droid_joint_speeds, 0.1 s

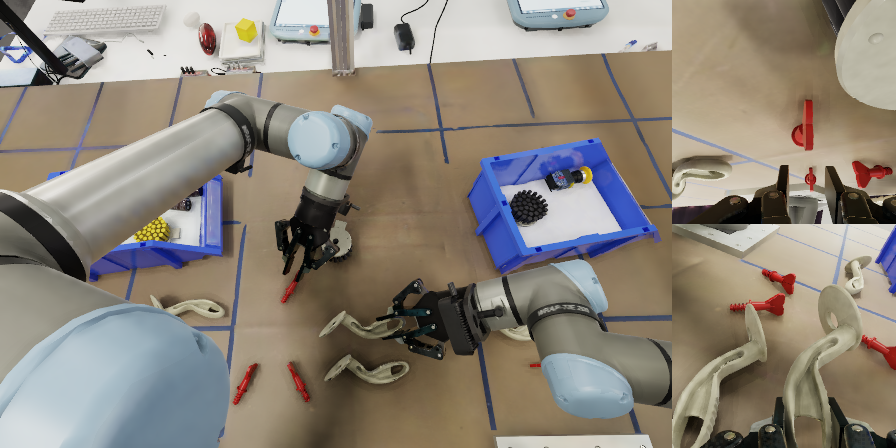R joints 80 -83 148 -131 -35 -138, 301 -68 61, -9 85 -52, 92 27 27, 30. L joints -111 -132 -78 -112 98 -355, 409 106 59, -68 40 -61, -51 -86 0, 28. Camera 227 -10 687, 41 4 -91, -2 -100 -6

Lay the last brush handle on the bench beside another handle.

[0.01, 0.24, 0.05, -0.34, 0.00, 0.02, 1.00, -0.02, -0.09, 0.48, -0.39, -0.02, -0.01, 0.69]
